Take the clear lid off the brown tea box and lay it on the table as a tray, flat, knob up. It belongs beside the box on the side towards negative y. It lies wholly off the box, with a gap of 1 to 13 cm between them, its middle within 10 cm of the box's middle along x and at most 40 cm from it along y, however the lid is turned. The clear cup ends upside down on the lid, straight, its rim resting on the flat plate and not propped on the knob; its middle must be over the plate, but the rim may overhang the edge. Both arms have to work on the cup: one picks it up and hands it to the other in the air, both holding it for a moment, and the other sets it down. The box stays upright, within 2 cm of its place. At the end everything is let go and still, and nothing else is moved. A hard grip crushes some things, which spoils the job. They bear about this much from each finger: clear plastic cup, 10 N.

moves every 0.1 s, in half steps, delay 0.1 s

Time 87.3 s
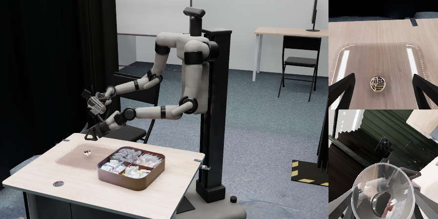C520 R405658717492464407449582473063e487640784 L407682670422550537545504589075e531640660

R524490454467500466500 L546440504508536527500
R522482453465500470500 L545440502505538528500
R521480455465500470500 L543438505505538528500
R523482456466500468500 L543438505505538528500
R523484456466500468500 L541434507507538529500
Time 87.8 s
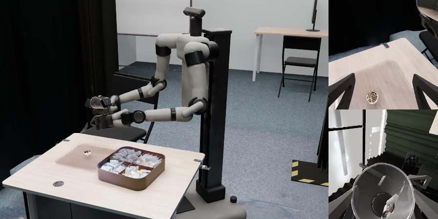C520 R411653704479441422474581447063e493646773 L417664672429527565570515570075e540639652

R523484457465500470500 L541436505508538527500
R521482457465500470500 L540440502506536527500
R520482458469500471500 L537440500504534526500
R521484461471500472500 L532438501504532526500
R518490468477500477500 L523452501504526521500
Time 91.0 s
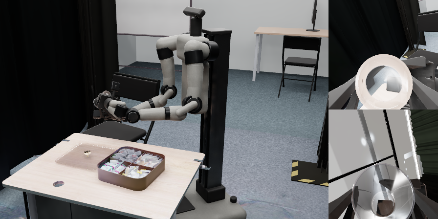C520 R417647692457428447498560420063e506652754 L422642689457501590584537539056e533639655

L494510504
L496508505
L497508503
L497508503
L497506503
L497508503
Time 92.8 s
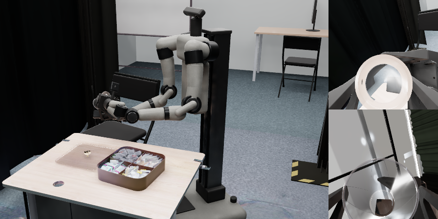C520 R418647691457427447499560420089e507652755 L421643691457502590584538539056e533639656

R520554565516504503500 L499518493498492490500
R511556587534504506500 L496534489494482482500
R490530596545508511500 L496552483491474475500
R480510583549506512500 L501570483490470467500
R478496576546506513500 L500572480488468467500
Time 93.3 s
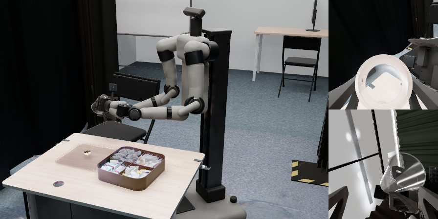C520 R418655710459441431490579439089e511654768 L419651687443515581581525553056e537639654

R478500577547506512500 L498568480488468467500
R479506576545506511500 L498566480488466467500
R479504569541506511500 L500566480488468467500
R483502554534504508500 L500566480488468467500
R489502541525502507500 L498564480487468468500
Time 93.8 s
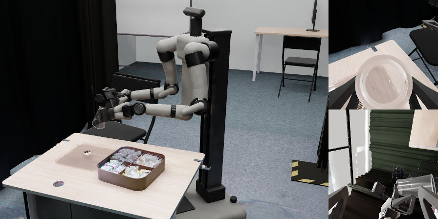C520 R412654728459465416479594471089e511653778 L418668681431542558567508574056e541640654

R497502518514500504500 L494560482487468468500
R499502508506500501500 L491556485489468469500
L488558486490470472500
L488566482489470474500
L491572490493478482500
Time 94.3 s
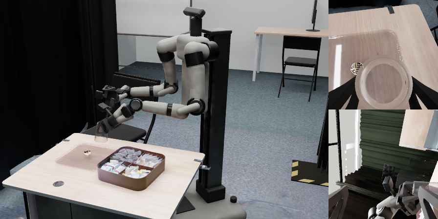C520 R412655730460470414478595477089e510652781 L418686675433567532544501590056e537642658

L494570499497488488500
L496560500500494496500
L497550503
L496534505
L499530502
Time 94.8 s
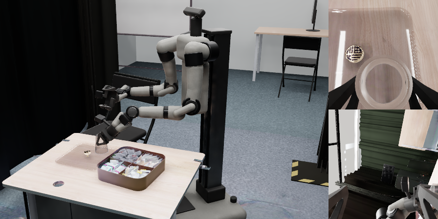C520 R412655730459470414478595477089e510652781 L417700675436571528540500592056e533643663

L496512498
L496504498
hold
hold
hold
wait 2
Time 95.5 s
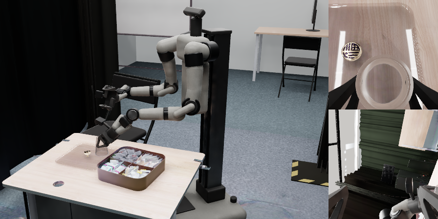C520 R412655730459470414478595477089e510652781 L417701675435571528539500592056e532643664

hold
hold
L500502500500500500534
L500502500500500500534
L499500502500500500522
hold
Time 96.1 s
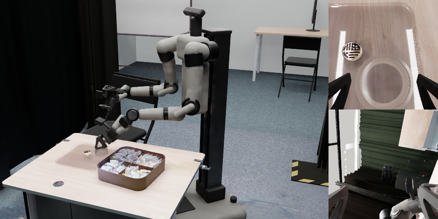C520 R412655730459470414478595477089e510652781 L417701675435571527539500592089e533643664

L515484496
L529470488
L544448479
L557442474
L553438477
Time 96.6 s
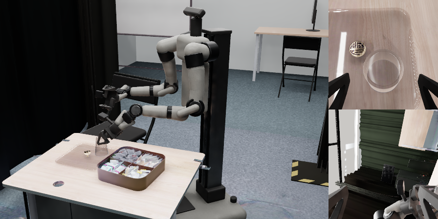C520 R412655730459470414478595477089e510652781 L423690672434570527538501592089e539643660

L548444484
L538460492
L529470497
L519488502
L510498507
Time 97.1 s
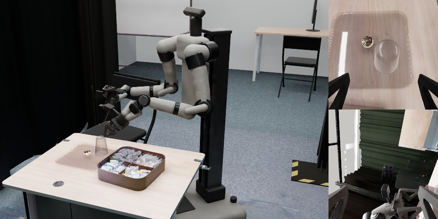C520 R412655730459470414478595477089e510652781 L430680668434570525538502593089e547642655

L508504508
L506502507
L506502507
L503500503
hold
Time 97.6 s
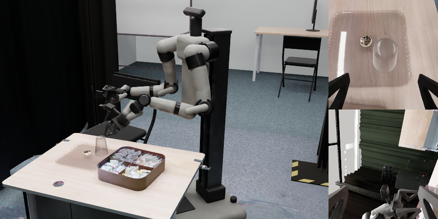C520 R412655730459470414478595477089e510652781 L431680669434571527539501592089e547642655

hold
hold
hold
hold
hold
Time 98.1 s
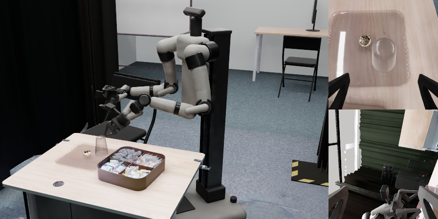C520 R412655730459470414478595477089e510652781 L431680669435571527539501592089e547642654

hold
hold
hold
hold
hold
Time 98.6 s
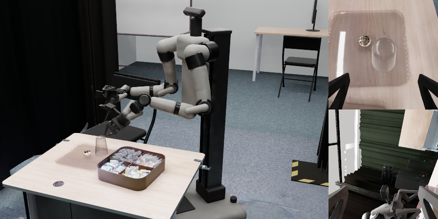C520 R412655730459470414478595477089e510652781 L431680669435571527539501592089e547642654

hold
hold
hold
hold
hold
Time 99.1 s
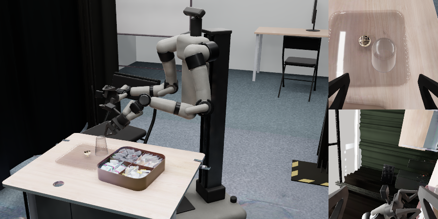C520 R412655730459470414478595477089e510652781 L431680669435571527539501592089e547642654

done
